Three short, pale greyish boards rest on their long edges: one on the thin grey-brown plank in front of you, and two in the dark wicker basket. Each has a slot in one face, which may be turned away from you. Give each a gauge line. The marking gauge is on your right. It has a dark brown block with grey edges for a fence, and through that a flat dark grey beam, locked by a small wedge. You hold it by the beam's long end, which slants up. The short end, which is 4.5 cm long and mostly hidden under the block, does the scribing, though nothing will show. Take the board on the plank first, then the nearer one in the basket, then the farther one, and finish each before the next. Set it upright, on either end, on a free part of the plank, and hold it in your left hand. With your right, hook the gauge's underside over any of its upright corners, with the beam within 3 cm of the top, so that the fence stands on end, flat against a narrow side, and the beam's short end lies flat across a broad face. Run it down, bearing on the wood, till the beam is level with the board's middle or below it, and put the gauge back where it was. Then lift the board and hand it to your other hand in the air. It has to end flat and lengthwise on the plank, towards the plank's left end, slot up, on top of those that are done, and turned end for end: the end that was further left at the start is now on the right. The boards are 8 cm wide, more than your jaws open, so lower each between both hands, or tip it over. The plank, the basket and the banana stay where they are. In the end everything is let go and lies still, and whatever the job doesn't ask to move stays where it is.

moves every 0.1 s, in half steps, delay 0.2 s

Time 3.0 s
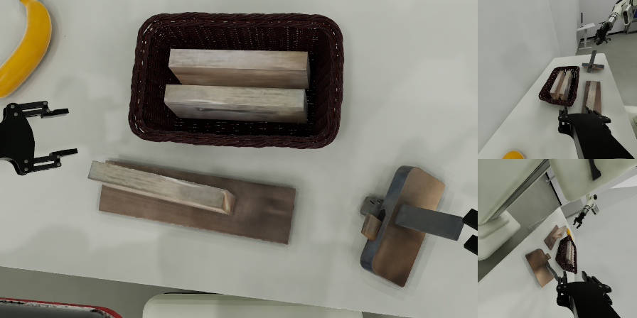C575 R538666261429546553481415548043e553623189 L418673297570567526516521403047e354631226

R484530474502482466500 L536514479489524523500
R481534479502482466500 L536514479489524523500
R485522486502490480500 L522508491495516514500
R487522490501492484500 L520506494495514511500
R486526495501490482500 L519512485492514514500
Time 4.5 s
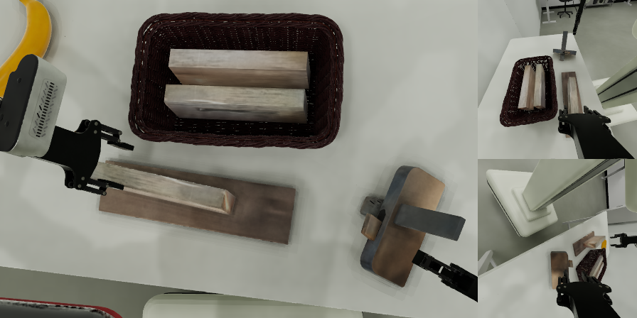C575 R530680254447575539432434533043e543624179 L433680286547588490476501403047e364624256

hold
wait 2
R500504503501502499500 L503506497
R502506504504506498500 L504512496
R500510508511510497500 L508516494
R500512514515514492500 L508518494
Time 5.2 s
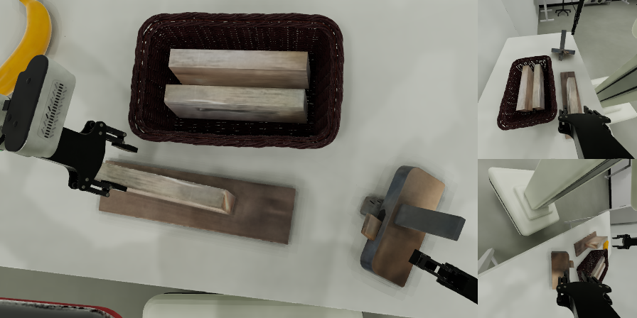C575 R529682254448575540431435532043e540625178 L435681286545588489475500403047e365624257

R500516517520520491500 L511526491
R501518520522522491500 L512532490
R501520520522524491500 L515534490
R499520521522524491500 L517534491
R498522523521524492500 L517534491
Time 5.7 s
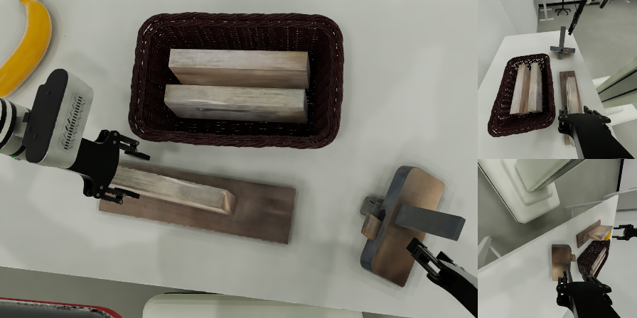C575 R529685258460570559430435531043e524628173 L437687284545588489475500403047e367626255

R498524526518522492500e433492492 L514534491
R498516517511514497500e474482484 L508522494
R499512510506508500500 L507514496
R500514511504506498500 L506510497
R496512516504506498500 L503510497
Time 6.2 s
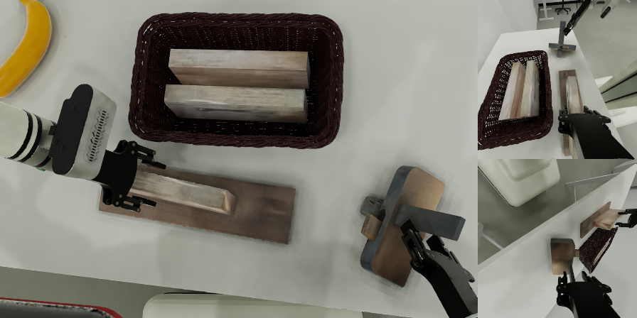C575 R529690264476562574430435531043e507628171 L441694283545588489475500403047e370629253

R497512511504504498500e508488486 L501508499
R499508507e522480477 L501506499
R501508501 L503508497
R499508507 L504510498
R497510511500502500500 L504510498
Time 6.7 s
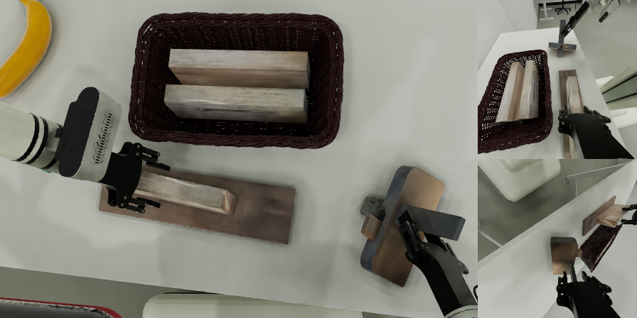C575 R528692267478560577431435531043e508627170 L441695282545588489475500403047e371630253

R497508509e525486485 L501506499
R497502506e528484482
R501502496
hold
hold
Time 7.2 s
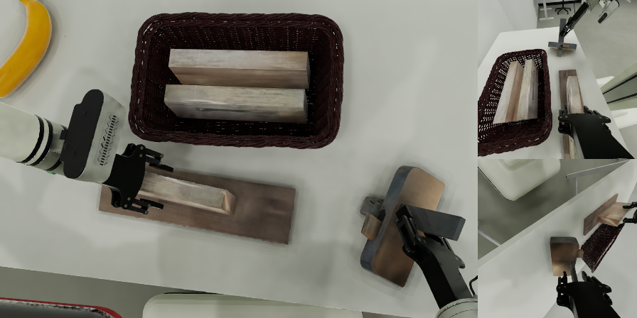C575 R528694269479560577431435532043e511625169 L442696282545588489475500403047e371630252

hold
R500500500500500500460 L500502500499500501460
R500500500500500500460 L500502500499500501460
R501500499500500500470 L501498501500500500466
R501500499500500500491e525484488 L503498500500500500473
R500500500500500500492e529482486 L501498499500500500473
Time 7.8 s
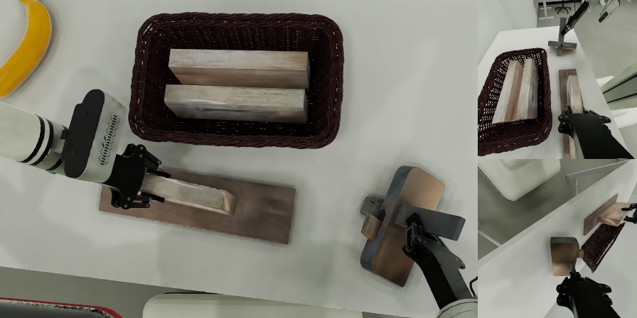C575 R528694269479560577431435532009e511625168 L442697282545589488475500403028e371630252

R500500500500500500492 L501498501500500500473
R500500500500500500492 L503492500499498499490
L503486500497496500490
Re522486491 L506478500490490502490
Re524486489 L506474500486486503490
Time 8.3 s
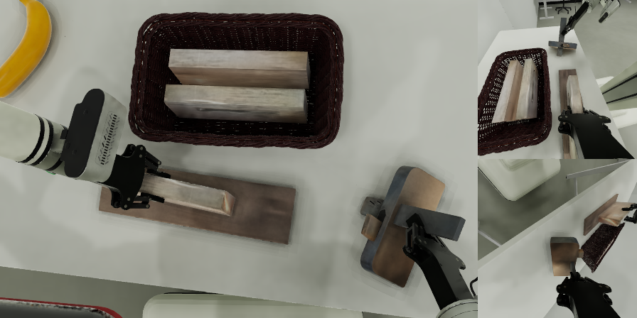C575 R528694269479560577431435532009e514623167 L442696282545589488476499403028e372630253

L508474500483482503490
L511474497479478505490
L516476498476476505490
L516476498475476504490
L514478497475474504490
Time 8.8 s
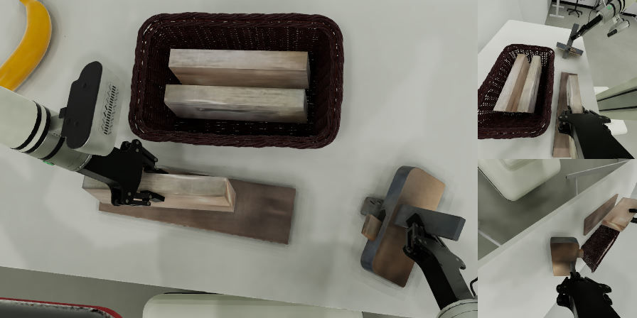C575 R528694269479560577431435532009e516622166 L443690281544588482493483402028e374628257

Re515492495 L514478497473474505490
Re515492495 L515478495473476505490
L516478498476476505490
L516480498476474505490
L516480498475474506490e509482520
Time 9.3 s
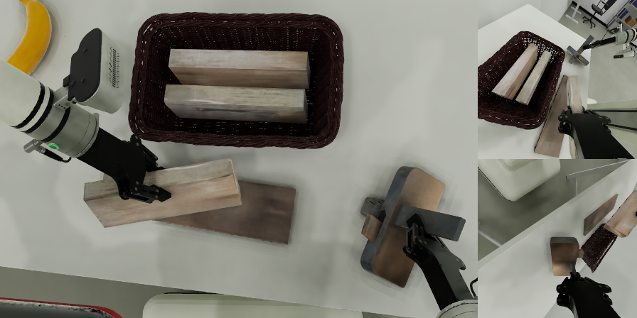C575 R528694268479560577431435532009e518621165 L446685281545585472518461410028e379626262

L516480498473474505490e508482521
L511480503476474505490
L510480501476474505490
L513478495475476504490
L514478494475474504490
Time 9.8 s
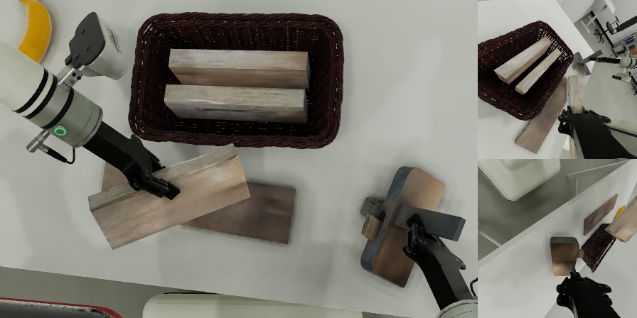C575 R528694268479560577431435532009e518621165 L450681280549580465541443428028e381623265

L515478490475474504490
L514480488475474504490
Re510494498 L514482488475474504490
R504492507e518494498 L512486490475474504490
R508486515 L512488490473474505490
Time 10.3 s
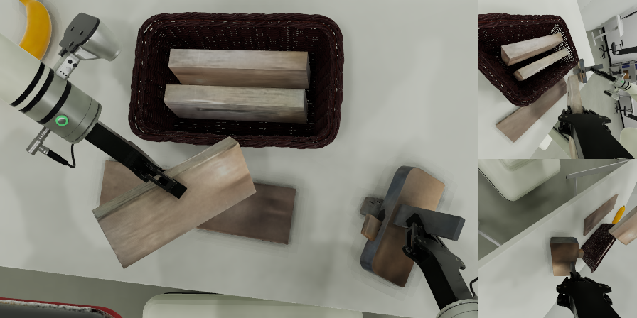C575 R528694269479560577431435532009e520620165 L453676278555573460559432457028e383623266

R505476524496502504492 L512490490473474505490
R505470527492504509492 L512490490472474504490
R498468523486504512492 L512490487469474504490e491502495
R492470517482504516492 L512488484469476504490e489504495
R483474512479504519492 L510488487472476504490
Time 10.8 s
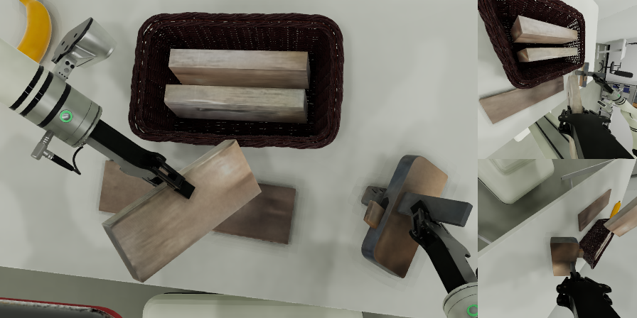C575 R529689273478563574437433539009e527619166 L456674276561567457569429487028e383624264

R482476508475506521492 L508490488470474505490
R482478505475506521492 L511492491470474505490
R482476505476506519492 L513492493473474505490
R482478505477508522492 L513498498475474504490
R480476506477508522492 L514502502475474504490
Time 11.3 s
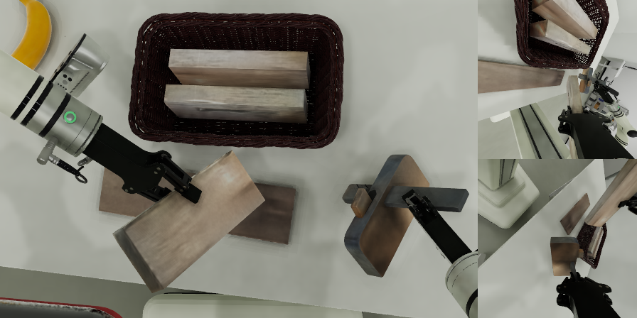C575 R525684274470573561455432558009e541617172 L459672273567559455572434521028e382626262

R480476506475508523492 L514508505476474505490
R478476506475508523492 L514510508476474505490e491506492
R480478506475508523492 L513514507476474505490e490504490
R479478505475508523492 L510514510476474505490
R482476505475510523492 L509514505475472506490
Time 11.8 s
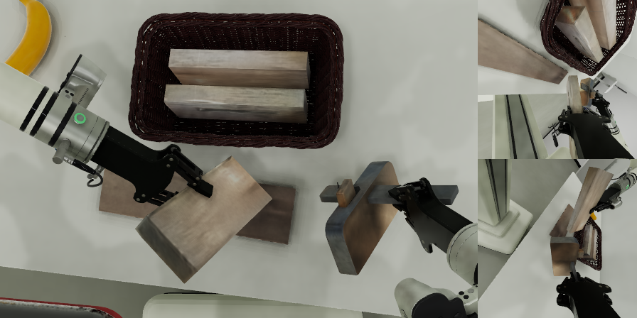C575 R520678275457578545477442578009e555616184 L463674274575553460566447553028e381630258

R479476505477510525492 L514512500473472505490
R480476506475510526492 L513512498475472504490
R480476503474510525492 L513514498476472505490
R482476505474510525492 L513514498476472505490e485512472
R479476505475508526492 L514514500476472505490e482510472
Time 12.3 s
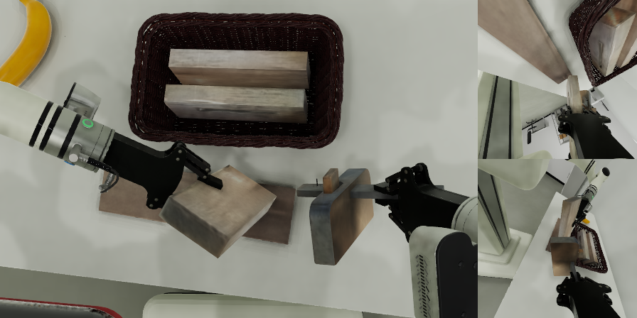C575 R515673275444576532497460591009e562615196 L465677275581549468552466579028e379633252

R479478505475510526492 L510510504475470504490
R477476503474510525492 L509512503476470505490
R476478502474510525492 L511516497476474505490
R476478502478510523492 L511514497477478503490e489506479
R484486499486506515492 L507508498484486502490e486500492
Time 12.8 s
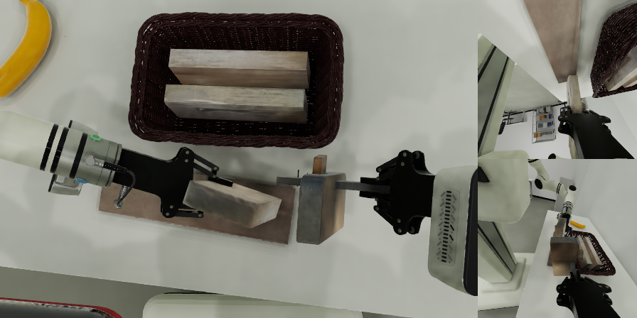C575 R510669276432570522512480597009e566614205 L468681276585547477533485593028e377636246

R483490498490502510492 L501506501492490500490
R482490496490502510492 L500512503493490502490
R480490498493504510492 L504514498493492502490
R483492498493504507492e493512502 L504508498494494500490e489496500
R483494498495502506492 L504510498494496500490e487494505
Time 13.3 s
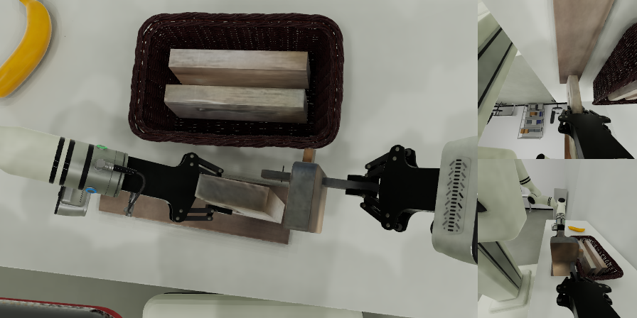C575 R507666276425564518517493598009e566614209 L470684275586547482522497597028e376637243

R483494498 L497512503
R484496496499500504492 L499510504500496500490
R491498497
R496498499 Le494498503
R497496500 Le495496506
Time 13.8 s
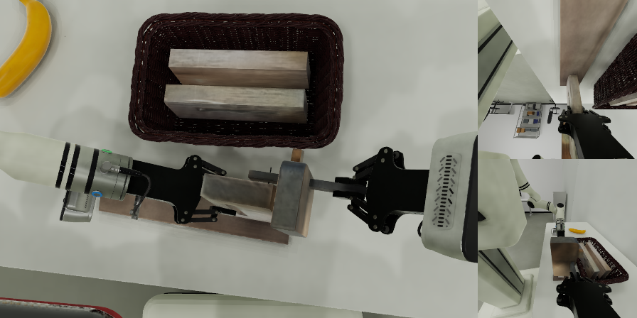C575 R503665275423562516518497598009e565616209 L470687275587547483519500598028e375637243

R497496500
R497498500 L500496503
hold
hold
hold
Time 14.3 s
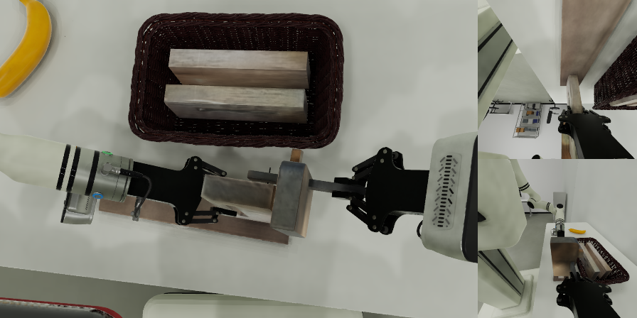C575 R503665275423562516519497598009e565616209 L470687275587547484519500598028e374637243

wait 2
L500504500
L500506500
L500508500
L503508500
L504508498e496494510
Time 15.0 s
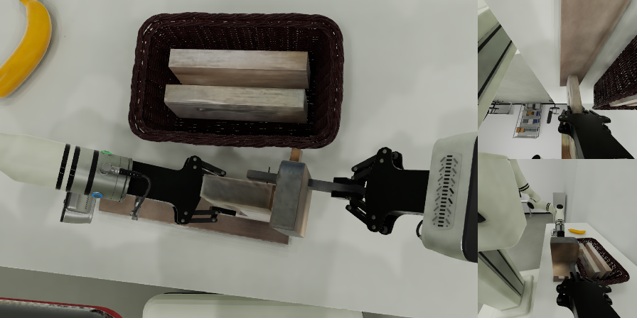C575 R503665275423562516519497598009e565616209 L470687275587547484519499598028e374637243

L501510499e495492511
L497512500
L496514502
L496516502
L500500500500500500490
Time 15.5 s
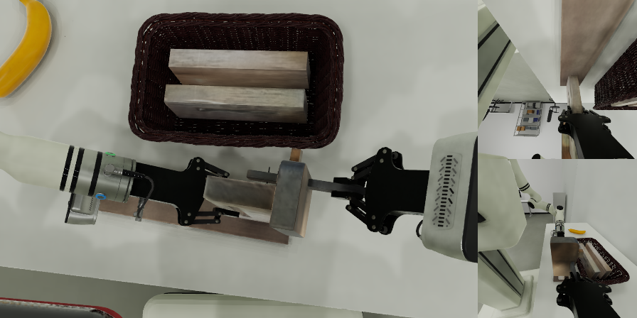C575 R503665275423562516519497598009e565616209 L471688275587546483519500598028e373636244

hold
hold
hold
hold
hold
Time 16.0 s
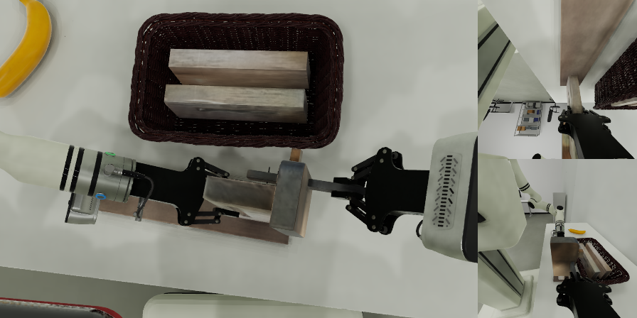C575 R503665275423562516519497598009e565616209 L471688275587546483519499598028e373636244

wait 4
R498500496
R498500493
R498498490
R498498490
R498498490
R498500487
R500500500
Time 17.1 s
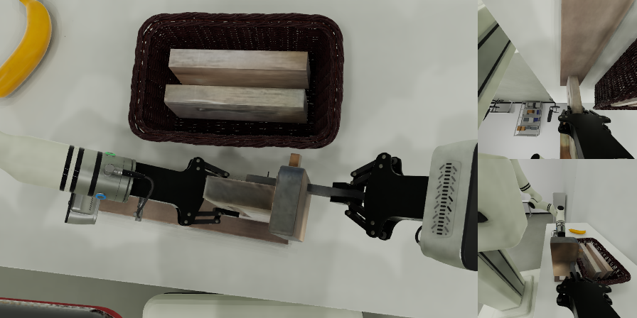C575 R503665274423561517519497598009e565616207 L471688275587546483519499598028e373636244

R500500500500500500492
hold
hold
R499500501
R496500504
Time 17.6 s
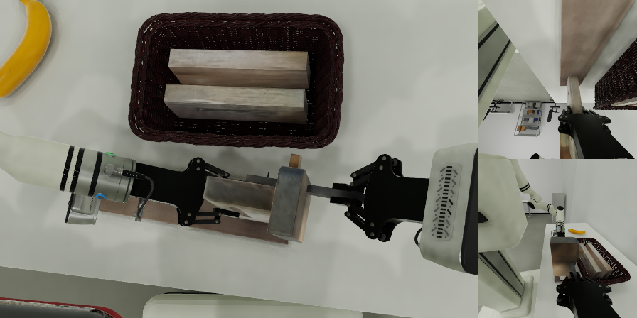C575 R503665273423561518520497598009e564616206 L471688275587546483519499598028e373636244

R493500504
R492500503
R492500503
R492500503
R492500503
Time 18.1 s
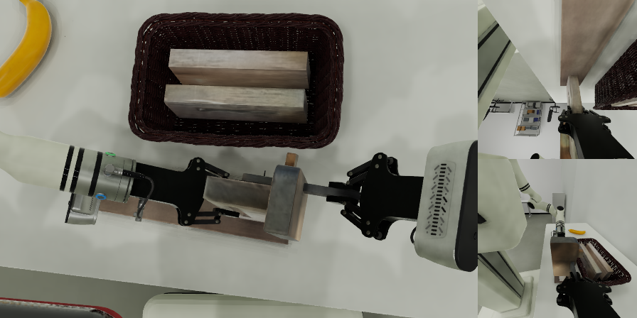C575 R501665274423561517520497598009e564617207 L471688275587546483519500598028e373636244

R492500503
R492502503
R500500500
R500500500
hold
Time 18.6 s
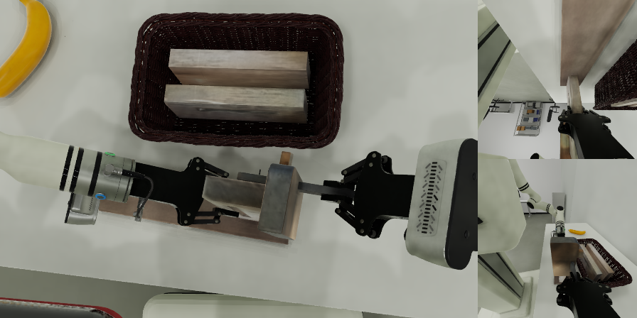C575 R500665274423562518520497598009e564617207 L471688275587546483519500598028e373636244

hold
R498500496
R497500492
R498504493
R498510493
R497518494
R497526494
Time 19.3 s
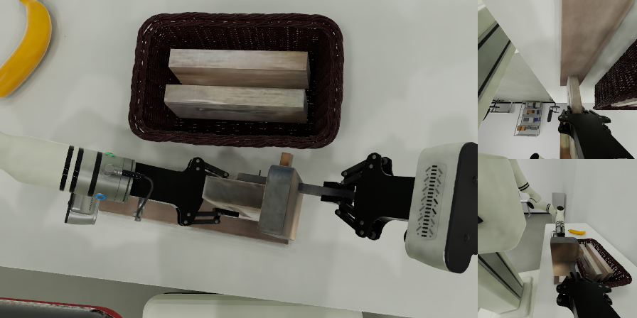C575 R500665274423561518520496598009e564617206 L471688275587546483519500598028e373636244

R498534496
R498538496
R498542496
R498544496
R497546494
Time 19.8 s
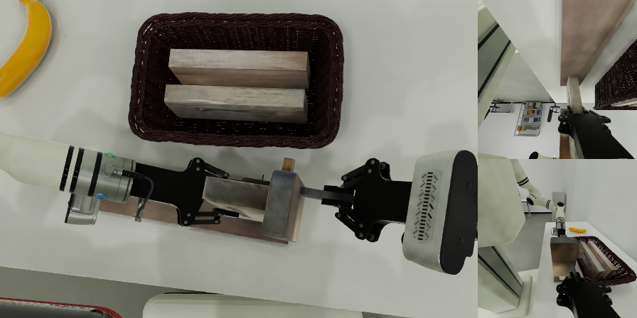C575 R500672274423561518520496598009e562620206 L471688275587546483519499598028e373636244

R497544494
R497542494
R497538494
R498530496
R497524494
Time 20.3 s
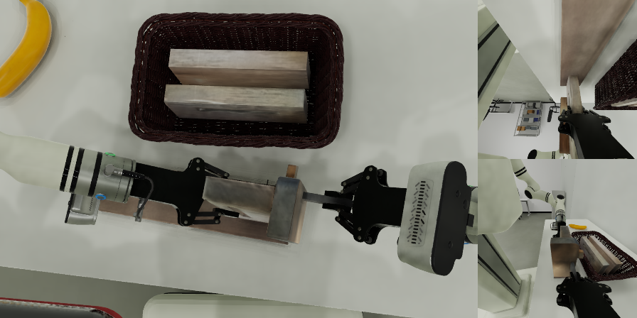C575 R500683274423561519521496598009e558624207 L471688275587546483519500598028e373636244

R497522494
R497520494
R497518494
R497516494
R497518494
